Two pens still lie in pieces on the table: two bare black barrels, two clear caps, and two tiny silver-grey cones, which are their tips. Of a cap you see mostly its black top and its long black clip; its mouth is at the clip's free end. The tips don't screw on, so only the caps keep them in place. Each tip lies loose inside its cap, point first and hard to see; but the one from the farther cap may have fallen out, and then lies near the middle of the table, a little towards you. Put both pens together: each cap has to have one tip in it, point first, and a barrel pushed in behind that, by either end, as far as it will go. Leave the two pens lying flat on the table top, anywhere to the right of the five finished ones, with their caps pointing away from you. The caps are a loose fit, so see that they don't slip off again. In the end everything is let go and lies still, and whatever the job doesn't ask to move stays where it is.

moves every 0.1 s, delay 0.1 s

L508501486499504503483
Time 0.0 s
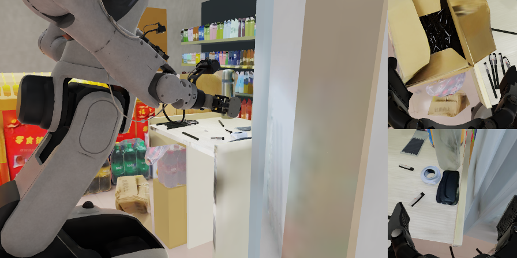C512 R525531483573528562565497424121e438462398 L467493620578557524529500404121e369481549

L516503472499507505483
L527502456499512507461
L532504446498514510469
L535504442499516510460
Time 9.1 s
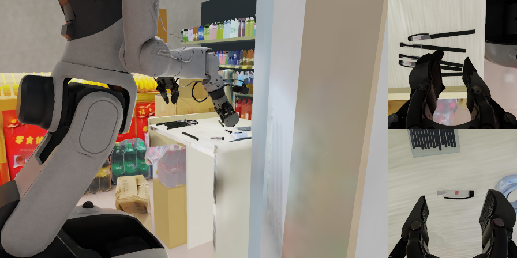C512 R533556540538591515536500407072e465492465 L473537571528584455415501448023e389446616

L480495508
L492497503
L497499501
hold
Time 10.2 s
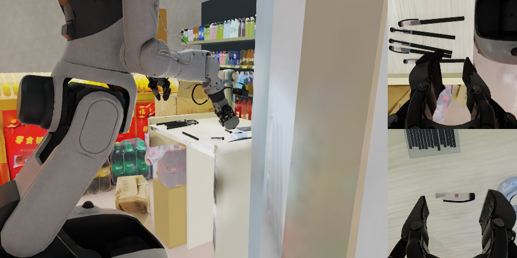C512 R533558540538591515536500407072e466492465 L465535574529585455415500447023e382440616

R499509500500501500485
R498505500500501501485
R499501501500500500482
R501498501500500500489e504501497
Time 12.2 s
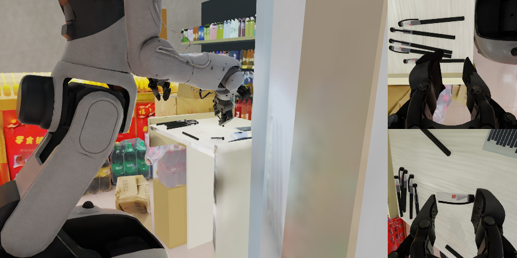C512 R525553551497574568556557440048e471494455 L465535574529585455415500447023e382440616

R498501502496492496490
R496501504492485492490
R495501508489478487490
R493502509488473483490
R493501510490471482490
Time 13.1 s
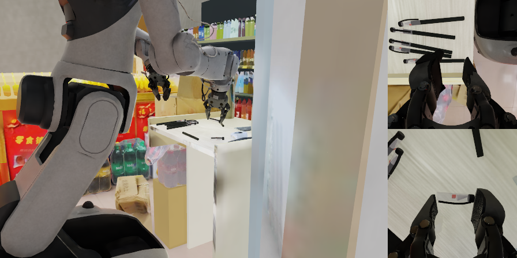C512 R518555557491589544598516488048e487490460 L465535574529585455415500447023e382440616

R498506504500466490490
R499507502500467492490
R500507502500468493490
R501508502501473494490
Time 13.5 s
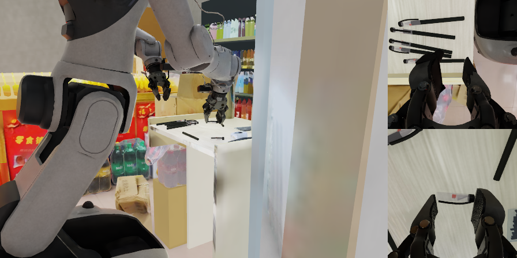C512 R516557559482591538593503537048e497486464 L465535574529585455415500447023e382440616

R501509501501479496490e527483508
R501510500500485498490e525484507
R505509497499489497490
R503506498499494498504
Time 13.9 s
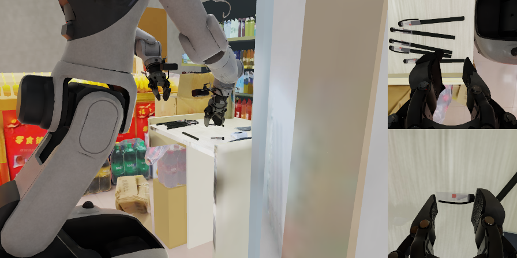C512 R515561560476591534578498562048e506481467 L465535574529585455415500447023e382440616

R500504500499497500500
R499502501500498500490e510492503
Re510493501
R503501497
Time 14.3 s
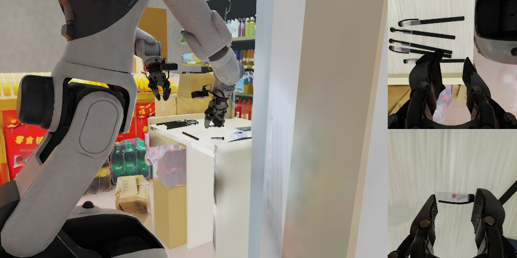C512 R515562560474591532576498565048e508479469 L465535574529585455415500447023e382440616

R502500499500500500504
R500500499500500500490
R500500499500500500493
R500501500500500500494
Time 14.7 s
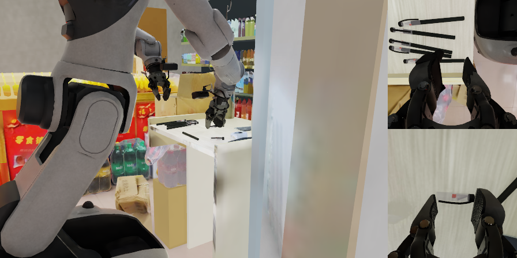C512 R516562560475591532575498566048e509478469 L465535574529585455415500447023e382440616

R499501500500500501493
hold
hold
hold
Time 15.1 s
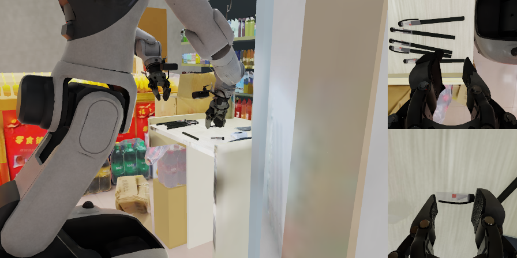C512 R516562560475591532576498565048e510478469 L465535574529585455415500447023e382440616

R499500500500500500515
R499499500500500500515
R499493500500500500510
R499488501e512492496
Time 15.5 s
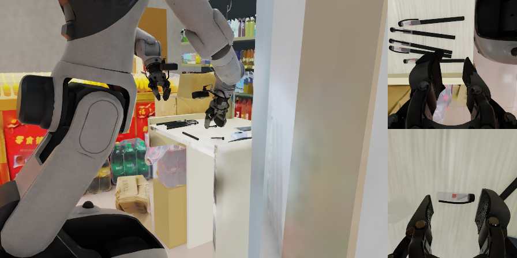C512 R516562560475591532576498566060e510477469 L465535574529585455415500447023e382440616

R501484507500504500500e513490498
R508482509499506499500
R511486523501515500482
R515492533502523501482
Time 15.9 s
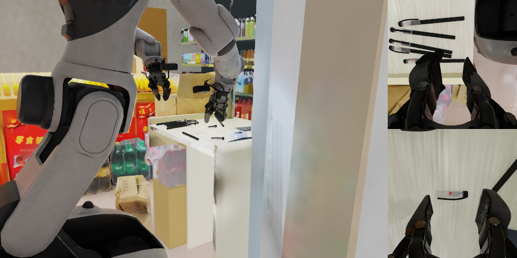C512 R517556563478592534581499558058e512475469 L465535574529585455415500447023e382440616

R513496537502525502478
R513498537501526502486
R511500536501524502490
R510501535502522501500
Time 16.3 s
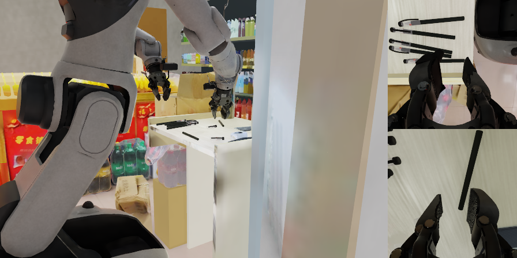C512 R525555577491591541597499524033e508474479 L465535574529585455415500447023e382440616

R507502525501515501500
R503501517501509501500
R502499509501505500500
R500499504
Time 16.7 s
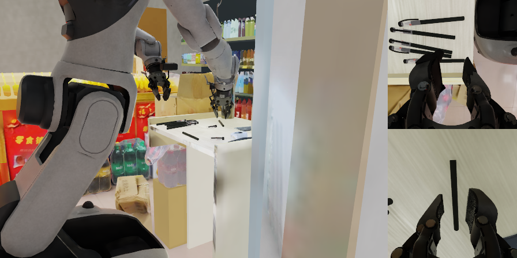C512 R527556586498590544600500504030e503471489 L465535574529585455415500447023e382440616

hold
hold
hold
hold
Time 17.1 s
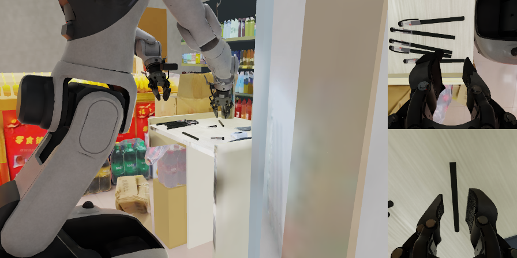C512 R527556586499590544600500503030e503471490 L465535574529585455415500447023e382440616

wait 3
R500506500
R500513500
R499515498499500500494
R499513499499501500494
R499508500499500500492
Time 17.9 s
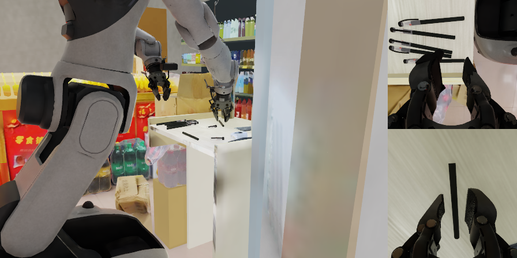C512 R528561586499590544600500503027e501469493 L465535574529585455415500447023e382440616

R499504499499500500495
R500501500500500500477
R500502499500500500479
R500502499500500500491
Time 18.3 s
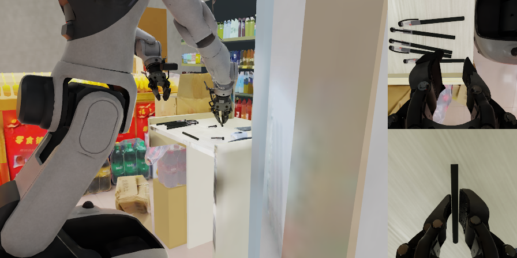C512 R527562586499590544600500503009e500467495 L465535574529585455415500447023e382440616

R500501499500500499493
R500501499499500499493
R500502498499500500493
hold
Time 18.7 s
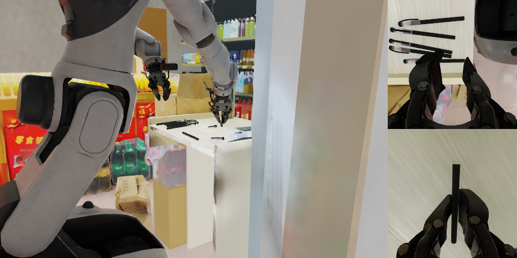C512 R527562586499590544600500502008e500468495 L465535574529585455415500447023e382440616

hold
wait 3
R497494494498502500493
R494487490496505500493
R487482482496509501493
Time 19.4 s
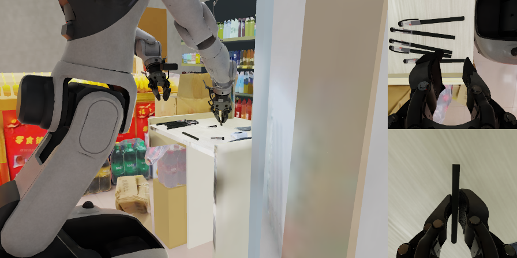C512 R527561585501591541600499500008e500470492 L465535574529585455415501447023e382440616

R482480475494513502493
R472486463494518503493
R466491455494522502493
R462497448493524503493
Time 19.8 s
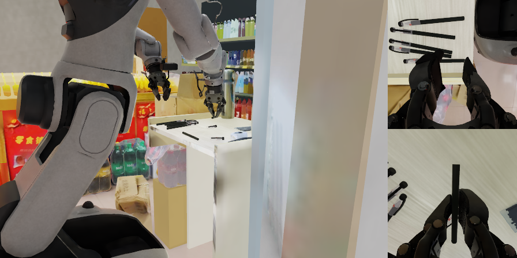C512 R521554575507594532598500480008e501479479 L465535574529585455415501447023e382440616

R461498447493525505493
R466503456495521505493
R472508465497516503493
R482510477498510502493
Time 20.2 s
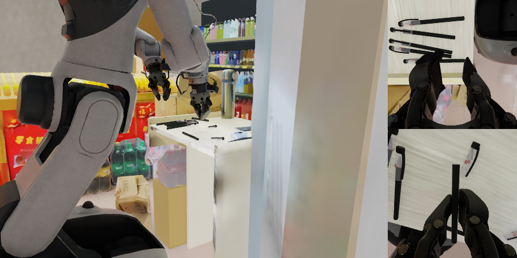C512 R506554553512598518583500445008e493488464 L465535574529585455415501447023e382440616

R489510487499505502493
R497505494e502500496
R500501498e505499499
R502498500
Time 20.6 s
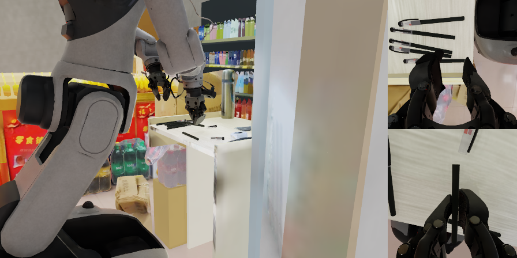C512 R502557547511598516579501439008e490490460 L465535574529585455415501447023e382440616

R501498501
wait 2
R502502501
R504506502500499500493
R505507502
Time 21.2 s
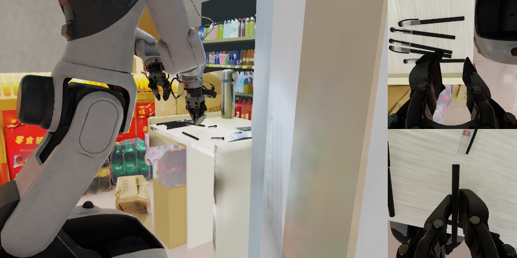C512 R502557548511598516579501439008e491489460 L465535574529585455415501447023e382440616

R504504503
R503501504
R503500504
R503499503
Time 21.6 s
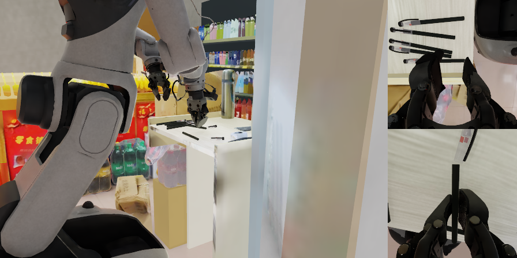C512 R504560548511598515580501440008e491489461 L465535574529585455415501447023e382440616

R503499502e508497502
R503499502e509496501
R506499500500501499493
R505499499500503499493
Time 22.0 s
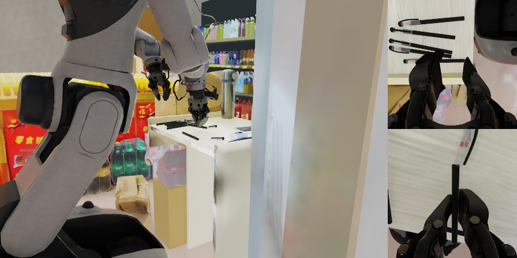C512 R505559549511598516580501439008e493488461 L465535574529585455415501447023e382440616

R503499500501504499493
R502499502502505498493
R500500502502506498493
R498500504503507498493
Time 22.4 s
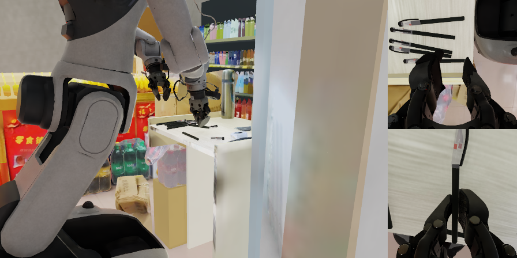C512 R506559549514598516575500434008e493489461 L465535574529585455415501447023e382440616

R499499506504508497493
R499500506503508497493
R499500506503507497493
R500501506503506498493e480505504
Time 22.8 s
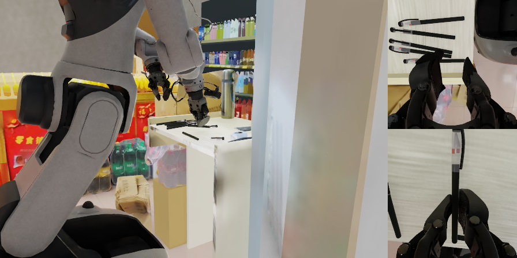C512 R506559551521596519568500426008e489490462 L465535574529585455415501447023e382440616

R501501506502506498493e478505505
R500502506501505500493
R502501507501503501493
R506501506502502498493
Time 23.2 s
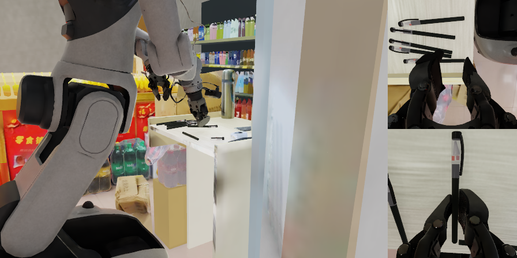C512 R507560553524595519563500422008e484491463 L465535574529585455415501447023e382440616

R507501506503501496493e482503502
R504502503503500496493e478504500
R500504502503501498493
R503504502503501497493
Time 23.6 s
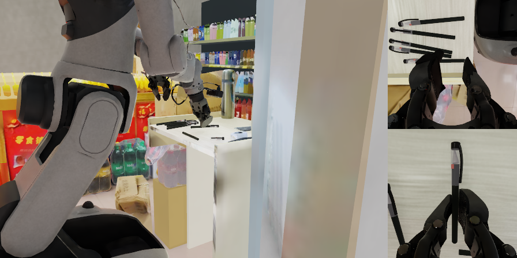C512 R510560555530593523562499421008e478492464 L465535574529585455415501447023e382440616

R505503503503501496493
R503503503502500497493e486501501
R503503503e486501504
R502502503
